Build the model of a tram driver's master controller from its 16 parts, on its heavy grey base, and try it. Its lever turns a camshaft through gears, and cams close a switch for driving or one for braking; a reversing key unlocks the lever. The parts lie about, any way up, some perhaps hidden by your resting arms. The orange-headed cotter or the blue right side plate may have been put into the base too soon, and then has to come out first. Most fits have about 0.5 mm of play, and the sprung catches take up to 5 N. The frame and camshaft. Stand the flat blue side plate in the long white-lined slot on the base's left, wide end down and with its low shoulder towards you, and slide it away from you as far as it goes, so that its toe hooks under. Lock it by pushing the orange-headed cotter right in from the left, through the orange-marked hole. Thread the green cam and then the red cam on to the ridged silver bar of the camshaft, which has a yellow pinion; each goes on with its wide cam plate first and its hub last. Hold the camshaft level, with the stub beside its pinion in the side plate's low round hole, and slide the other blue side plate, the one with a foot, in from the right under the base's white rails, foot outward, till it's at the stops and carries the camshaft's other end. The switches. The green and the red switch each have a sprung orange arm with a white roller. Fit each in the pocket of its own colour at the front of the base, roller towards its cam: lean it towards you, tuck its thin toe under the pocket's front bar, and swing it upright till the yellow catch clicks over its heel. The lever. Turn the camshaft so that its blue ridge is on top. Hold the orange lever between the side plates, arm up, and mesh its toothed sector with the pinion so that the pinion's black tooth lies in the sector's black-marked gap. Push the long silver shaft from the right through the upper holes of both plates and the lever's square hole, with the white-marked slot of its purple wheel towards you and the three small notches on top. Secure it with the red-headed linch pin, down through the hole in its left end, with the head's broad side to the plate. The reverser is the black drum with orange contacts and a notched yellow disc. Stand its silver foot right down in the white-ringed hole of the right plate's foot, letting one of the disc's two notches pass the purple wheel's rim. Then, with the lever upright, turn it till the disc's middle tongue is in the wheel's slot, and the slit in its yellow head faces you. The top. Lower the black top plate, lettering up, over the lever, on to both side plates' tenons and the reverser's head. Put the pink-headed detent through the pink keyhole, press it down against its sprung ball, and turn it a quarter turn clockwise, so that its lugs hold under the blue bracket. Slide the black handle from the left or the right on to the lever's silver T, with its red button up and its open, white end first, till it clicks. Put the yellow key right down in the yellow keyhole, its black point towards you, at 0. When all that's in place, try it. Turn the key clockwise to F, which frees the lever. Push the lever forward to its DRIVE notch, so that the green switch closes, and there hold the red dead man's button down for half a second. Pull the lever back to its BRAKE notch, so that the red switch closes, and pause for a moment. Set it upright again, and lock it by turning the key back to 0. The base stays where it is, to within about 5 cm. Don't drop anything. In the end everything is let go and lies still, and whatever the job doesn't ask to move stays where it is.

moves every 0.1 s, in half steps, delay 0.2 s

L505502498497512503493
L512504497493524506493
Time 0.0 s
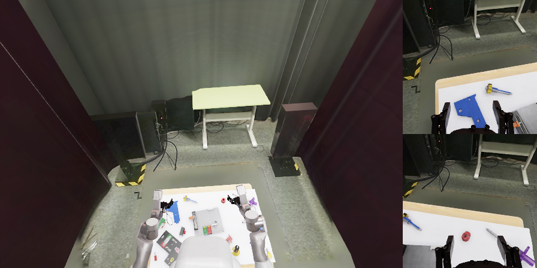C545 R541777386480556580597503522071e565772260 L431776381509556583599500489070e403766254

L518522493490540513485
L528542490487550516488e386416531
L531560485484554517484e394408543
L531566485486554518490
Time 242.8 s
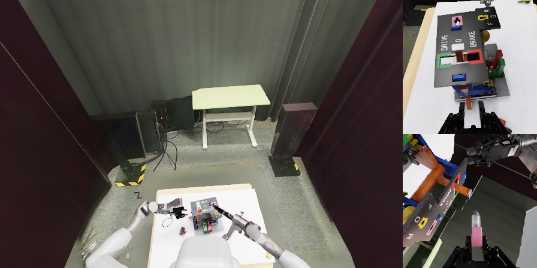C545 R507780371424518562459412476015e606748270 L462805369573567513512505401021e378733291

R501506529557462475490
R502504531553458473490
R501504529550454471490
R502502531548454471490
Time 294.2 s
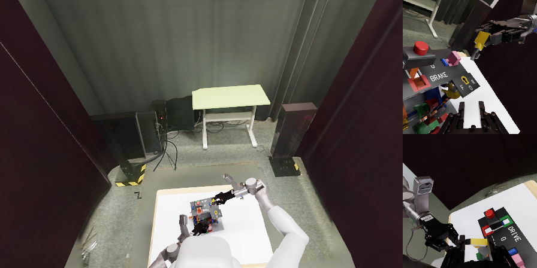C545 R505773371410538481500544590035e597734311 L498793350567533566571446456022e391758257

R517542481546472474490e520466500 L535550495498520554500
R514544482543476475490e520468498 L531552498500520550500
R511540485532482481490 L522548501498514539500
R502530490520486489490 L514538504499510523500e538516523
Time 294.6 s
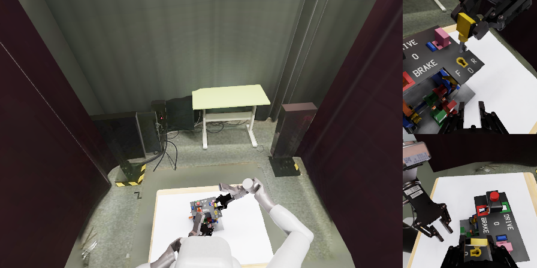C545 R509782368424562482487512598035e601729311 L504804347556561556580477445022e398763268

R500518496509494495490 L505522504500504511500
R497506497 L501508503
hold
hold
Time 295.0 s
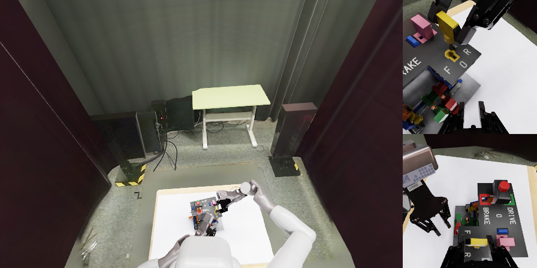C545 R510787367430570485480500598035e602727311 L507810347550569552580488441022e405766273

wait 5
R500506500
R499514502
R499518502
R500518500
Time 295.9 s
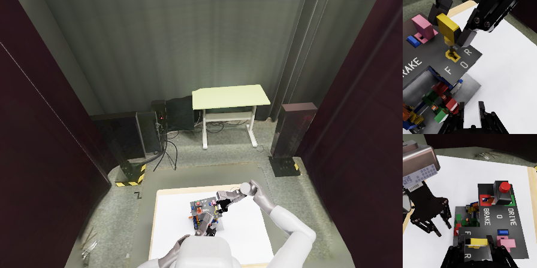C545 R510788366430570485480500598035e602727311 L506810348549569553580488441022e405766273

R500512500
R501512503
R501514503499500502490e497492507
R500514500e499490506
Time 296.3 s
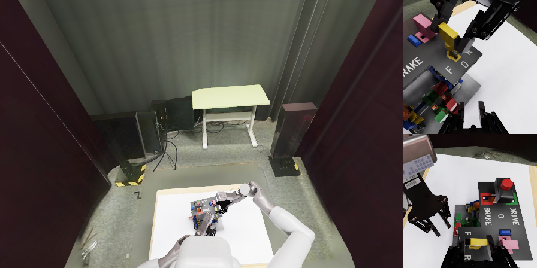C545 R510791366430570485480500598035e602728311 L506810348549569553580488441022e405766273

R503506503
R503500503
hold
hold
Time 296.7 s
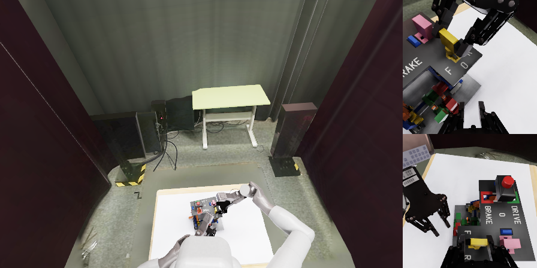C545 R510793366429569485480501598035e601727312 L506810348549569553580488441022e405766273

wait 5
R500506500
R500512500
R500514500
R500516500
R500516500
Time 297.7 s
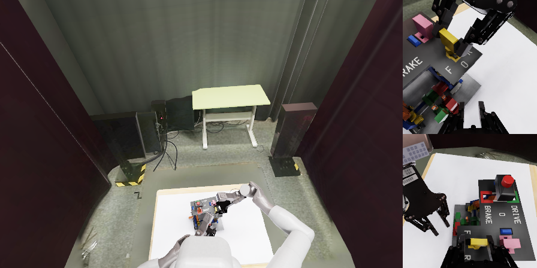C545 R510793367429569485479500598035e601727312 L506810348549569553580488441022e405766273

R500514500
R501508498
R501504498
R500504500
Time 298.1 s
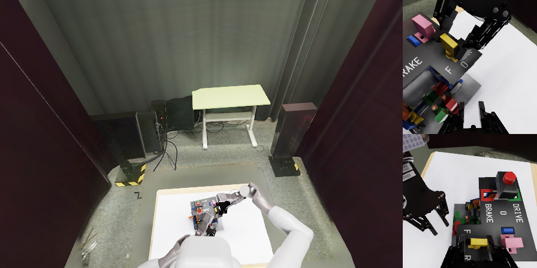C545 R510796367429569485479501598035e601728312 L506810348549569553580488441022e405766273

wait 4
R500502500500514500490
R500502500500530500490
R502502501500546500490
R502502501501554498490
R503502499501556498490
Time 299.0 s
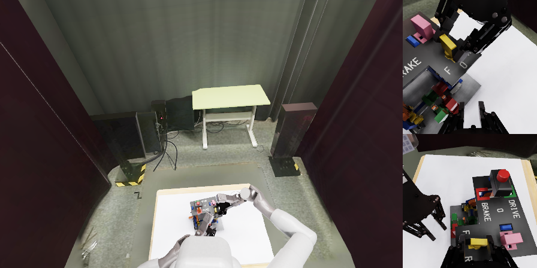C545 R509796367427569495494501600035e604728308 L506810348549569553580488441022e405766273

R502500496500554500490
R502500496500554500490
R500500496500554500490
R501500494500544500490
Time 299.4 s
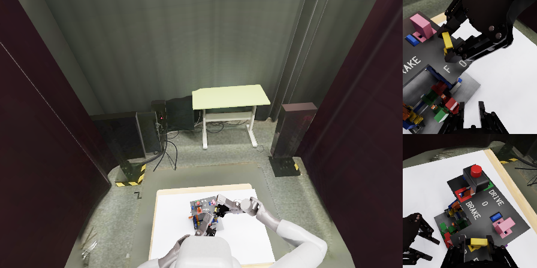C545 R509796368432569525535500594035e610729298 L506810348549569553580488441022e405766273

R499500493498536499490e495530476
R498500495497518501490e496524485
R494500493
hold
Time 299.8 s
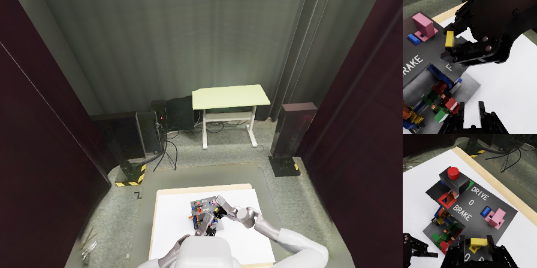C545 R510796368443569544561499579035e611732293 L506810348549569553580488441022e405766273

hold
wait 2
L485486500503506499500
L469472502505514498500
L445446522509522495508
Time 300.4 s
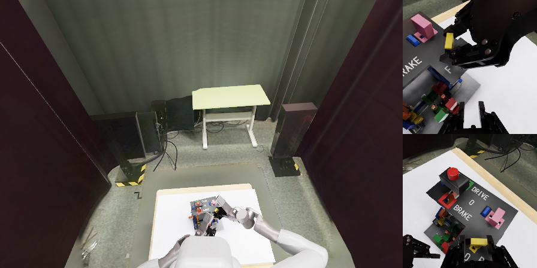C545 R509796368443569544561500579035e611733292 L506810347550569552579488440022e403765274

L433428539511528494508
L425416557516530494511
L426414559516532494506
L427414568518534495509
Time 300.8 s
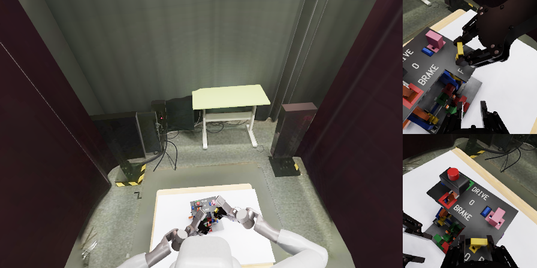C545 R509796368443569544561500579035e611733292 L497800350562565545567487426030e389754277

L429418574518534495506
L438428582518534495506
L446434583516534494500
L471460577513530495500
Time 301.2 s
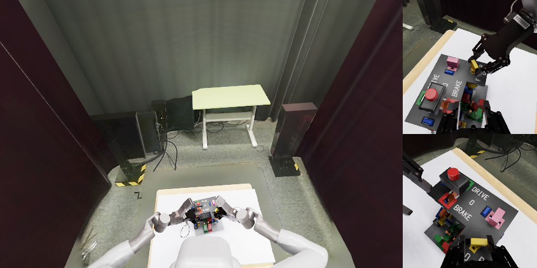C545 R509796368443569544561500579035e611733292 L485784361576556532544492410040e377739282

L492484569512524497500
L518510545506518496500
L525522533503510497500
L519518512503506499500
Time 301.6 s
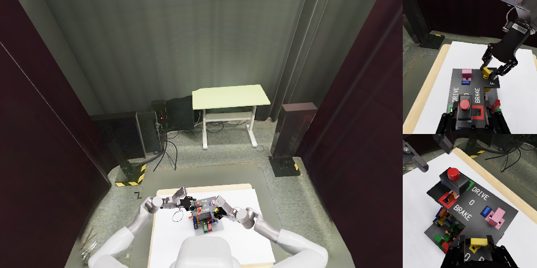C545 R509796368443569544561500579035e611733292 L481778374584551520524499403042e380736291

L507506503
hold
hold
hold
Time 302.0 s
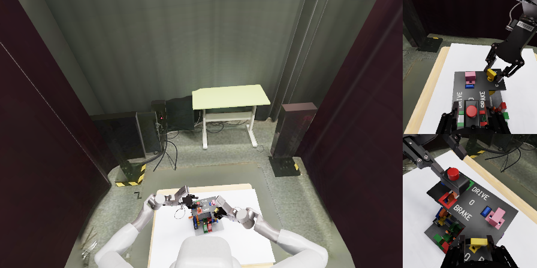C545 R509796368443569544561500579035e611733292 L483781377585550518521500402042e383738296

L500522500
L500548500
L499560502
L498554506
L496534520
L494520528
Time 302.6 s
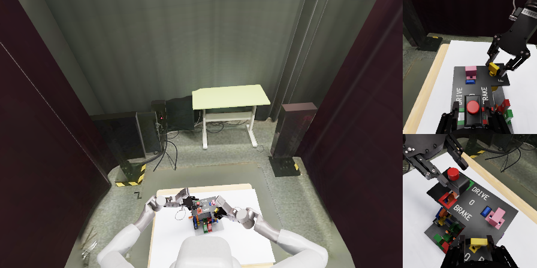C545 R509796368443569544561500579035e611733292 L483788378585550518520501402042e385740296

L496506524
L495504522
L493506521
L492506523
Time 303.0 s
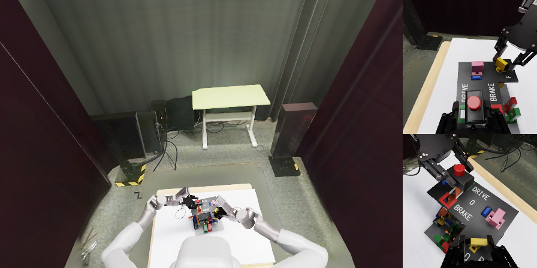C545 R509796368443569544561500579034e611733292 L483792382585550517520500402042e388741299

L494506519
L495504515
L496504514
L495504515
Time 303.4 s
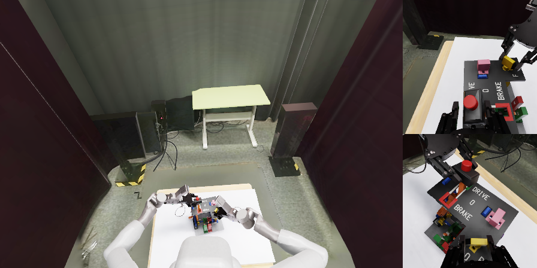C545 R509796368443569544561500579034e611733292 L482793385585550518520500402043e390741301

L496504514
L499502508
hold
hold
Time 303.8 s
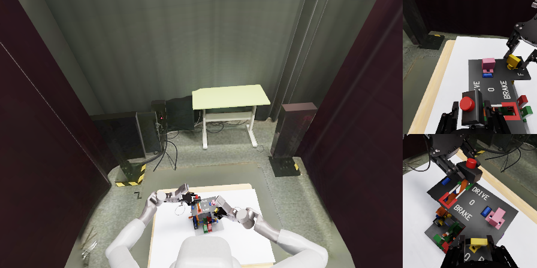C545 R509796368443569544561500579034e611733292 L481794388585550518521500402043e392741302

hold
hold
L500478500
L499454502
L499448497
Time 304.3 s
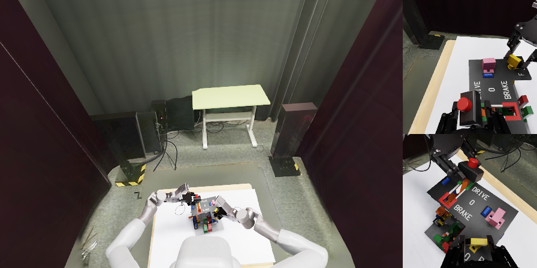C545 R509796368443569544561500579034e611733292 L481794388585550518520500402043e392741303

L501456494
L501480487
L503494488
L501506487
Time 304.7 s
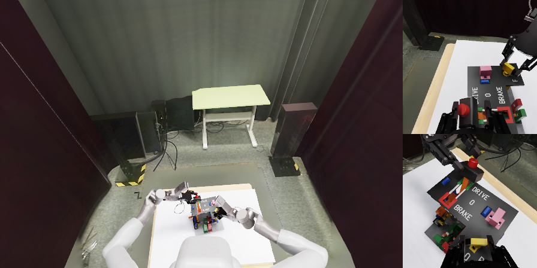C545 R509796368443569544561500579034e611733292 L481786387585550518520500402043e389739302

L500506489
L499508493
L501512494
L501512494
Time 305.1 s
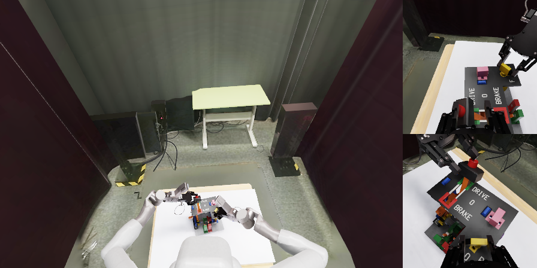C545 R509796368443569544561500579034e611733292 L482786385585550518520501402043e388739301

L501512494
L500508496
L500508496
L500506496
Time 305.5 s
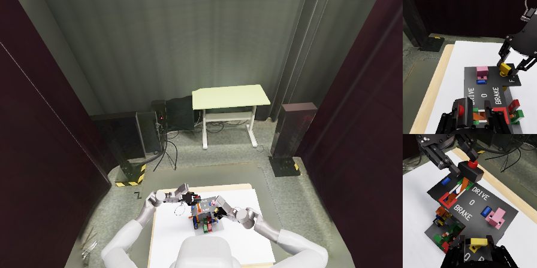C545 R509796368443569544561500579034e611733292 L482787384585550518520501402043e388739300

L500506496
L499506497
L499504497
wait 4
L497494507
L495484517
L496496524
L496508529
L497530516
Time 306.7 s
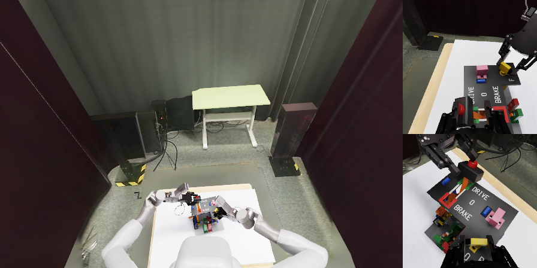C545 R509796368443569544561500579034e611733292 L481787385585550517520500402043e389739301

L499542506
L505528485
L510502472
L513484460
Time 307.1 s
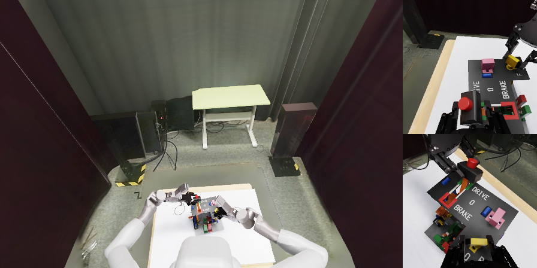C545 R509796368443569544561500579034e611733292 L481794387584551518520500402043e391740302

L513482451
L515486445
L514490454
L511490465
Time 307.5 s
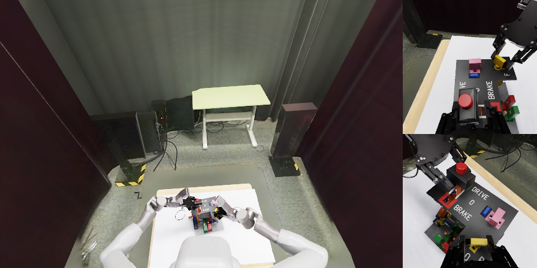C545 R509796368443569544561501579034e611733292 L483793378584551518521500402043e387741297

L507492473
L508496477
L508498482
L506496485
